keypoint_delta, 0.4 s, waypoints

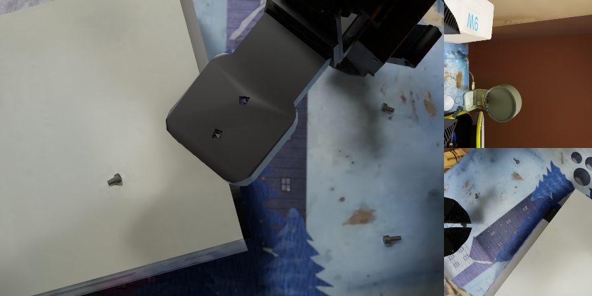R 37 807 207, -1 100 1, -79 -1 62, 4. L -266 641 298, 8 28 96, 100 0 -9, 94. Camera 854, -4 98 17, 100 4 0

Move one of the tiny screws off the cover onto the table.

R504518500496500502503500496
